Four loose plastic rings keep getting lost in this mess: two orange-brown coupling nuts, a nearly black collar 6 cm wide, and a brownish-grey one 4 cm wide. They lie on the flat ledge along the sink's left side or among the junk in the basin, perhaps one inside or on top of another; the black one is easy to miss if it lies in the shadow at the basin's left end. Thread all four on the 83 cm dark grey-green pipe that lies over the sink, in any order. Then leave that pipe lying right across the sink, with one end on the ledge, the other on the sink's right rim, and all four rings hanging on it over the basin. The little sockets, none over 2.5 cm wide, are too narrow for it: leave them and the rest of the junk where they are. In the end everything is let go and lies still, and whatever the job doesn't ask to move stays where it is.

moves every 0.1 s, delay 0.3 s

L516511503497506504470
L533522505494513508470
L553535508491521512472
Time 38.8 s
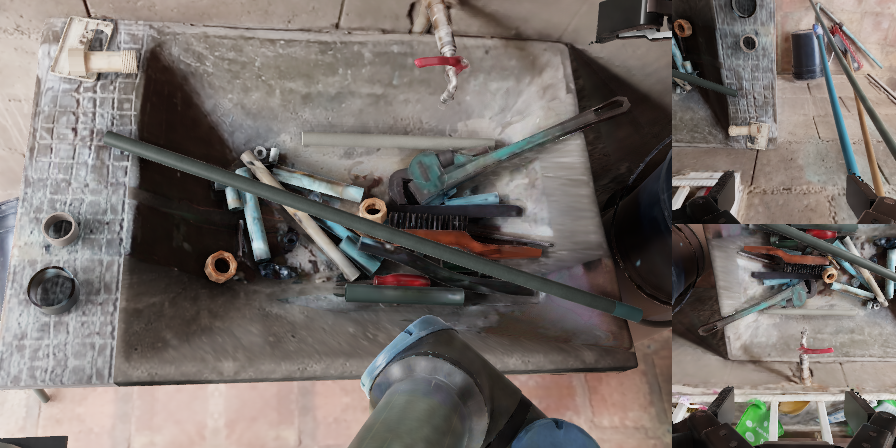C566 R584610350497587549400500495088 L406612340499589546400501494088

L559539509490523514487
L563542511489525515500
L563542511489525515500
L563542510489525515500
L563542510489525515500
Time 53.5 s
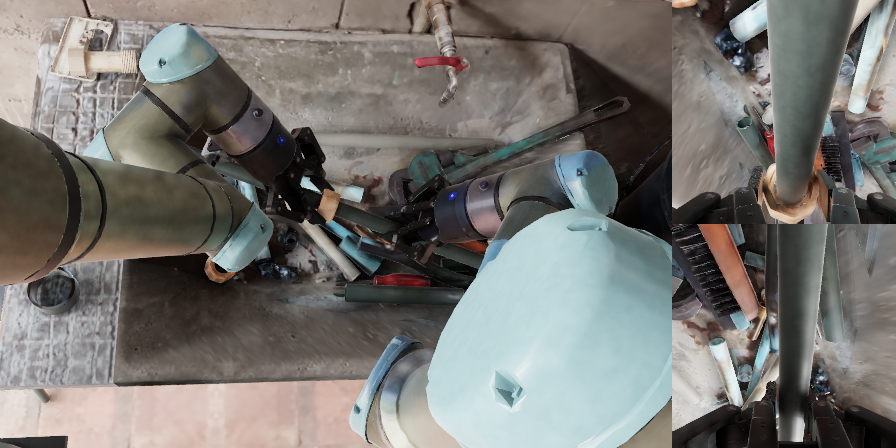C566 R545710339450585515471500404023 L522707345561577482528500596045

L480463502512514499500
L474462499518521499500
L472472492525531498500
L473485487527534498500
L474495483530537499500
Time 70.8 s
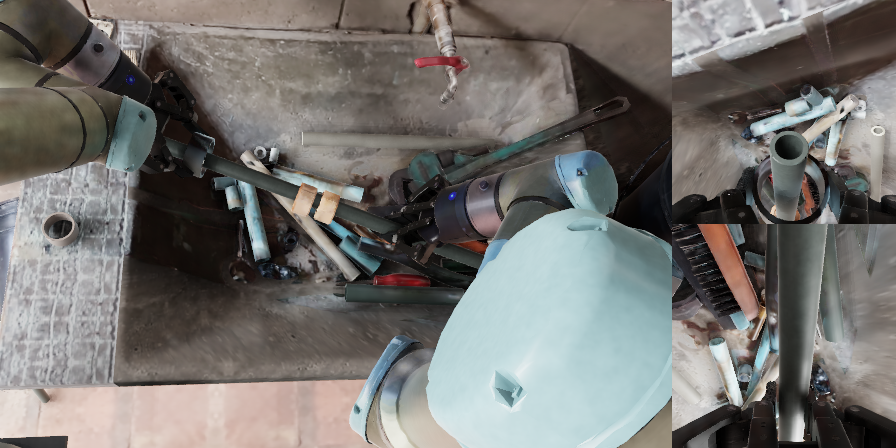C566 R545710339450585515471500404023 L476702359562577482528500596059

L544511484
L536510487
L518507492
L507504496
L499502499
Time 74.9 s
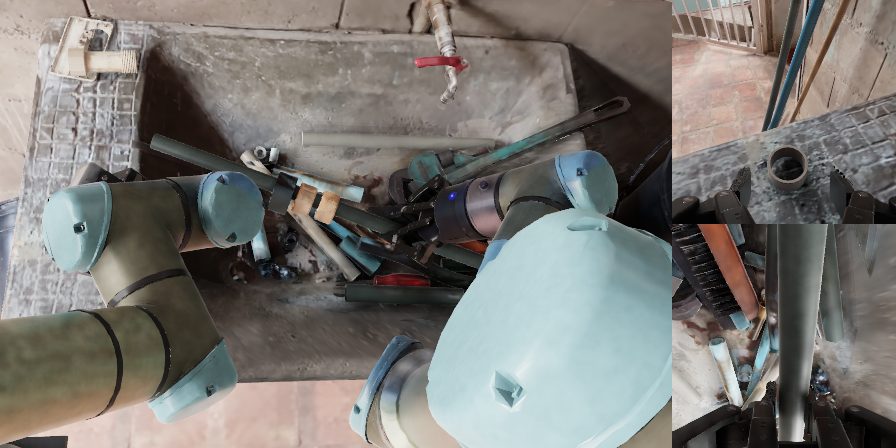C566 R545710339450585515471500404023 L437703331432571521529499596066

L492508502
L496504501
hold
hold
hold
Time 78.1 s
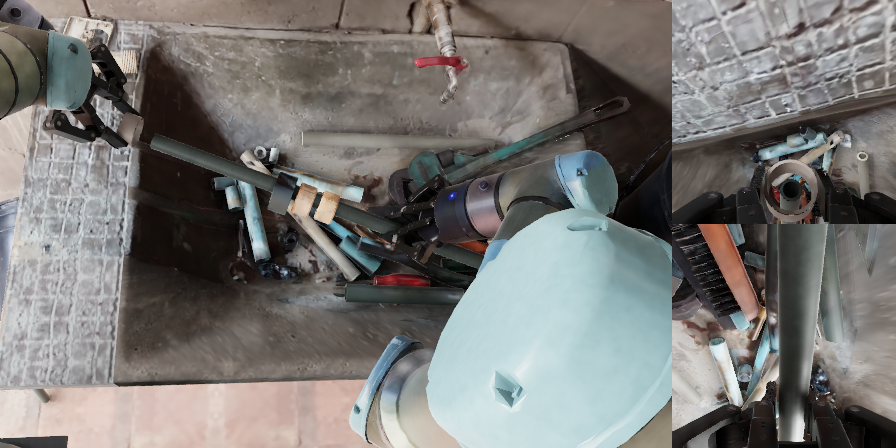C566 R545710339450585515471500404023 L453697365560578482528500596042

hold
hold
L504504499
L508508498
L513509496
L516507495
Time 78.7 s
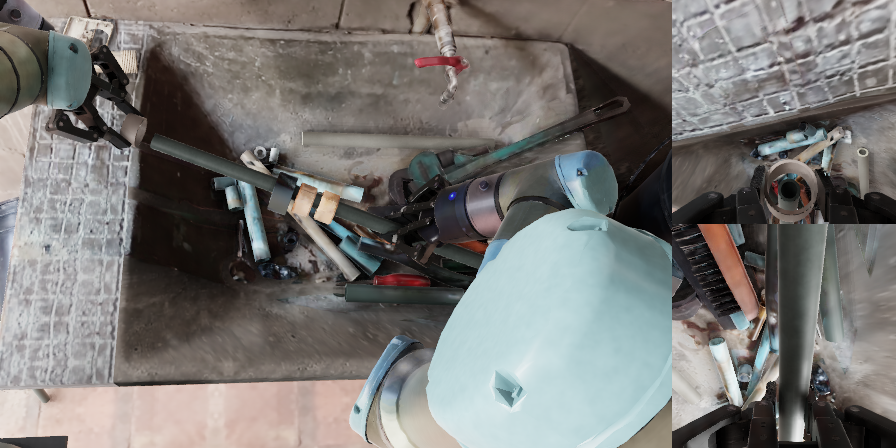C566 R545710339450585515471500404023 L454698365562576481528501596042

L520505493
L521504492
L530503488
L539503486
L551504482
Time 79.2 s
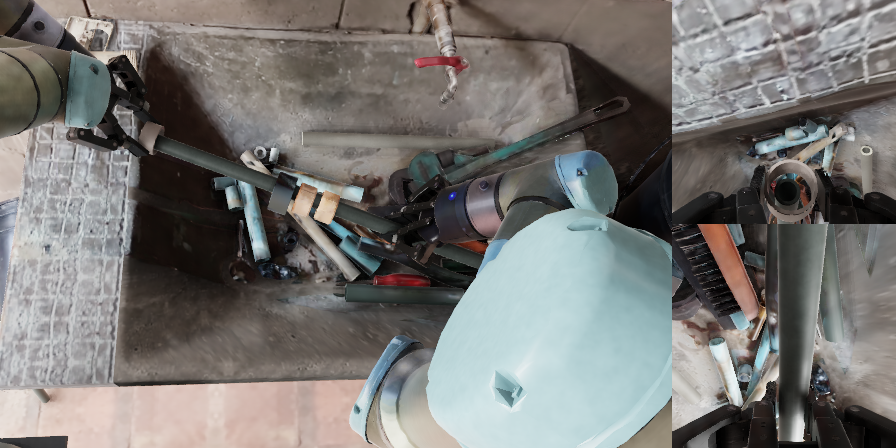C566 R545710339450585515471500404023 L460701363562577481528501596042

L556505481
L558506480
L556506481
L545506484
L536506486
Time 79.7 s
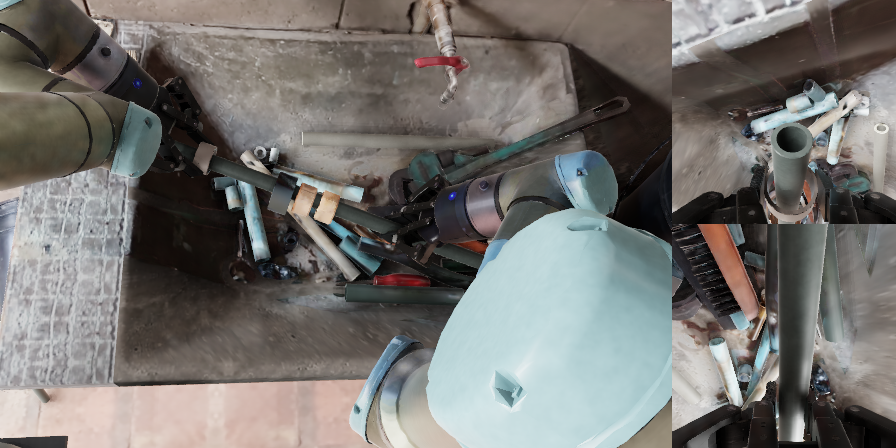C566 R545710339450585515471500404023 L481703357562576481528500596042

L518504493
L508502496
hold
hold
L499500500500500500520
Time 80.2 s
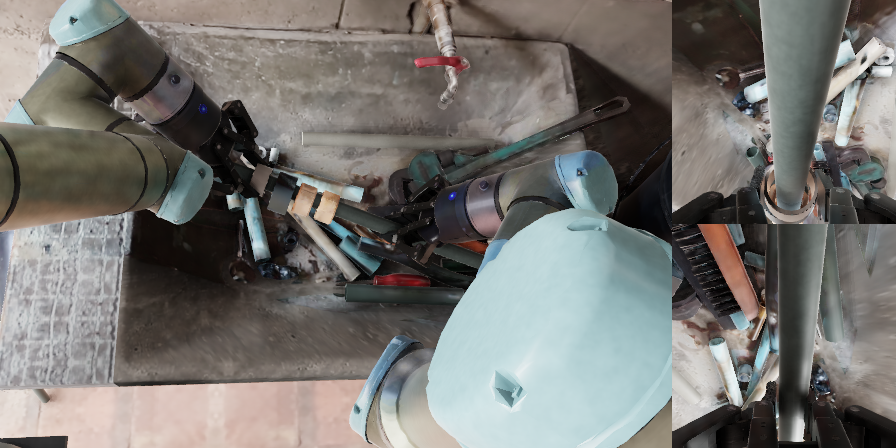C566 R545710339450585515471500404023 L498705352562576481528501596042

L499500500500500500520
L495490501500500500520
L492480502500500500514
L485464505
L482456507
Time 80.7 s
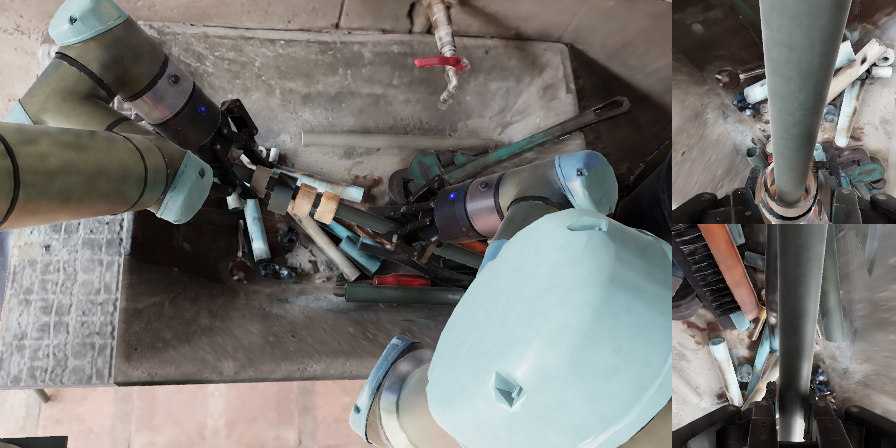C566 R545710339450585515471500404023 L497705352562576481528501596055

R492498500500497499490 L474450509
R484496500499495498490 L470449510
R476496500499492497490 L465449511
R474497500499491497490 L464449511
R473501500500489497490 L469458509
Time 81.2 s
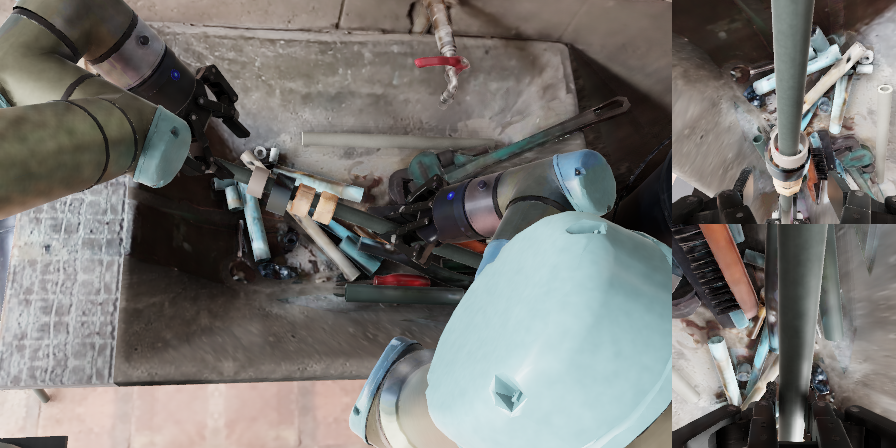C566 R543710339450586514473500404023 L489688354561577481528501596062

R473503500500488498490 L476466507
R472505500500488498490 L488482504
R472505501500488499490 L495491502
R472506501500489499490
R474507501500489499490
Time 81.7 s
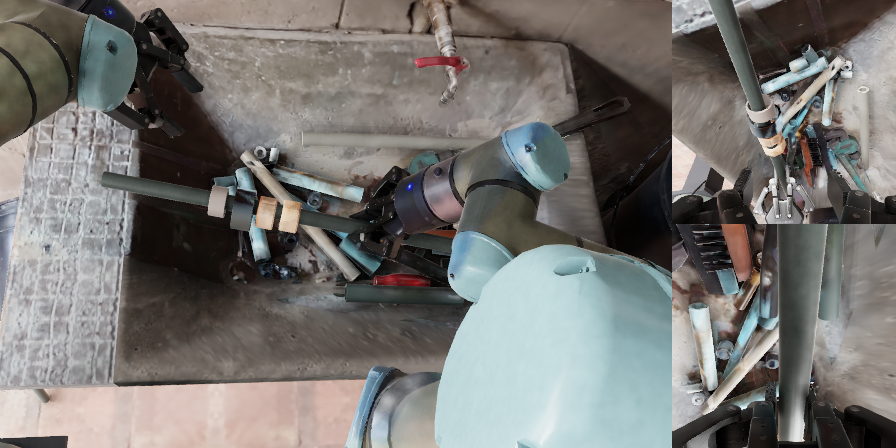C566 R531710338452588505489500401023 L475670357562577481528501596062

R483508500500492499490
R492508500500496499490
R499507500
R499506500
R500504500
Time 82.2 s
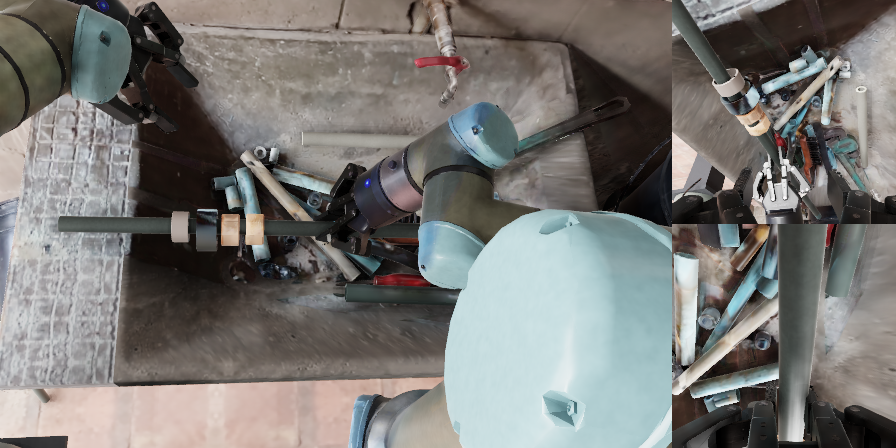C566 R520712338453588498504500400023 L475669358562577481528501596062

R500502500
hold
hold
R501500500500500500530
R501500500500500500530
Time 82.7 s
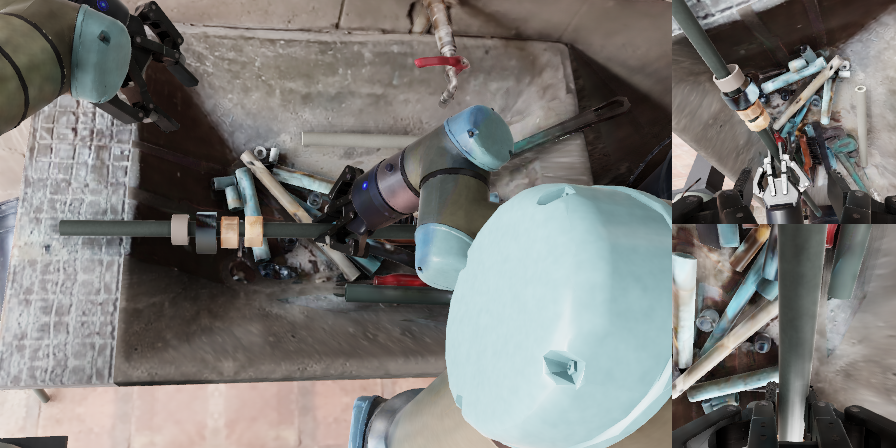C566 R520714338453588498505500400023 L475668358562576481528501596062

R500500500500500500530
R500500499500500500520
R505491499500500500509
R510482500
R516467502
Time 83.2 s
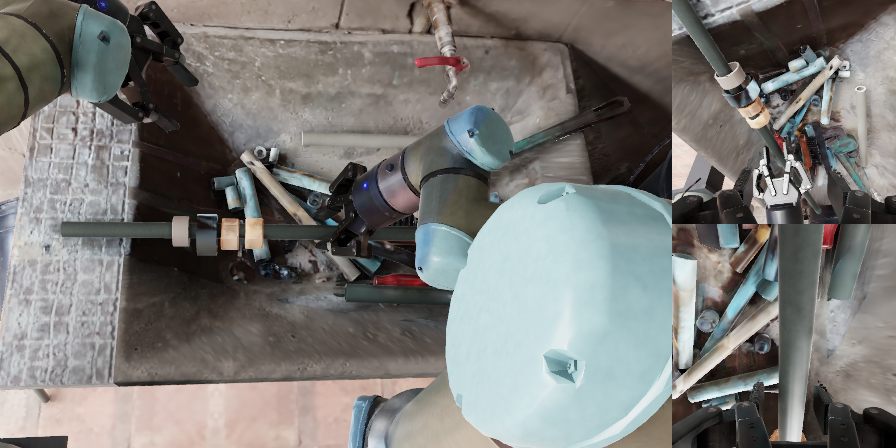C566 R520714338454589498505500400048 L475668358562576481528501596062

R518460504
R518450510
R515447514
R512443518
R511444519
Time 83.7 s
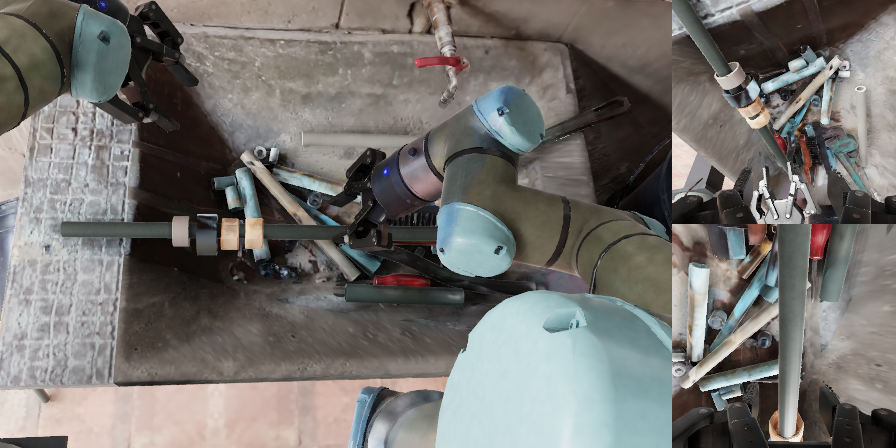C566 R525703338453588497505500400053 L475668358562576481528501596062

R508453517
R507462513
R504480506
R502491503
hold
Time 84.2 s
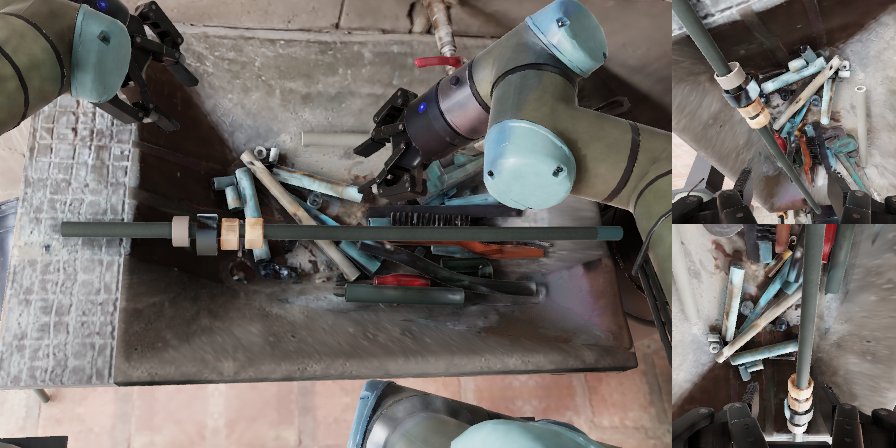C566 R530679346453588498505500400053 L475668358562576481528501596062

hold
hold
hold
hold
hold
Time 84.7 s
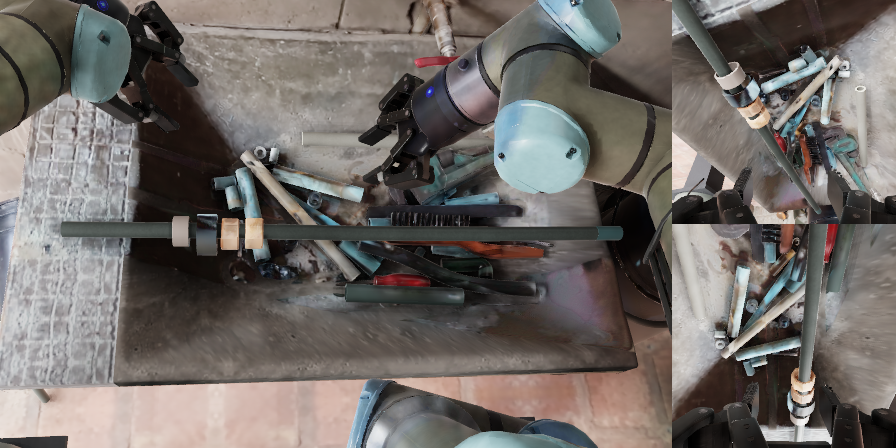C566 R531676347453588498505500400053 L475668358562576481528501596062

hold
hold
hold
hold
hold
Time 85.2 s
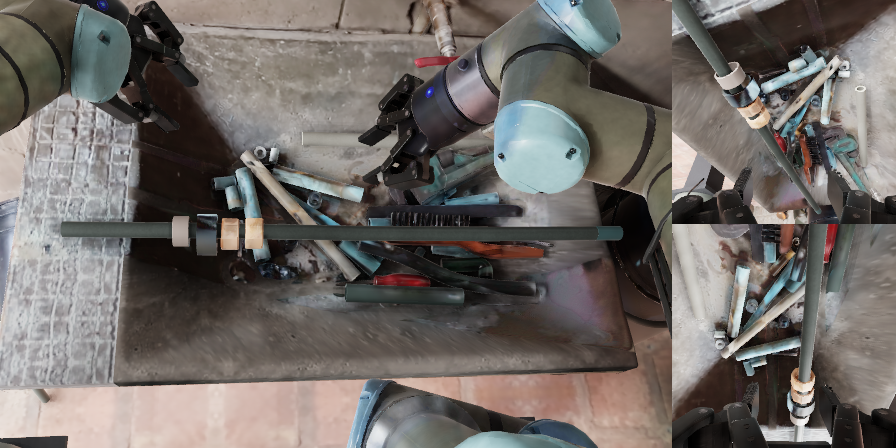C566 R531676347453588498505500400053 L475668358562576481528501596062

hold
hold
hold
hold
hold
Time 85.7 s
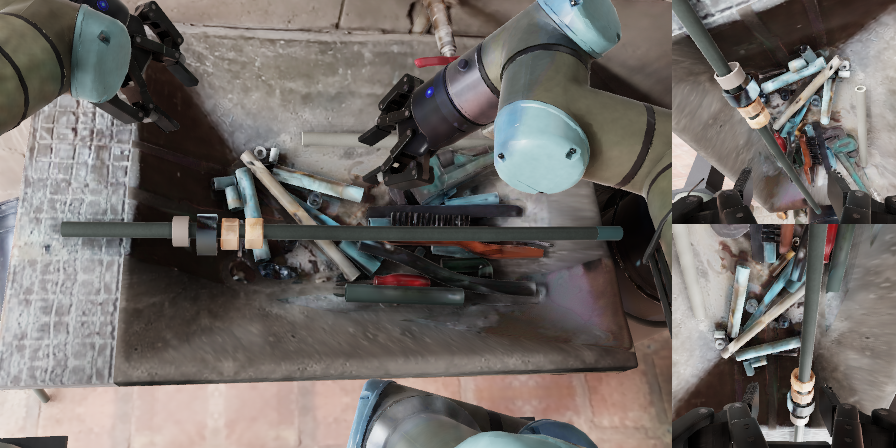C566 R531676347453588498505500400053 L475668358562576481528501596062

done
